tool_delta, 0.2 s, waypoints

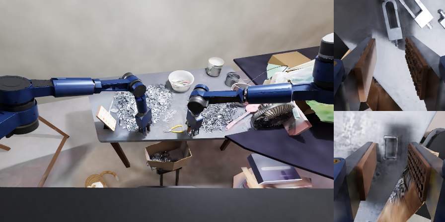R 141 730 435, 0 100 0, 43 0 -90, 29. L -116 730 443, -1 100 0, 51 0 86, 26. Base. Camera 757, 0 77 63, 100 0 0

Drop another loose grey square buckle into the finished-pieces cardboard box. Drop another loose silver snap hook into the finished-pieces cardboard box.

R501500501500500500501 L502501501500500503501 B500500500
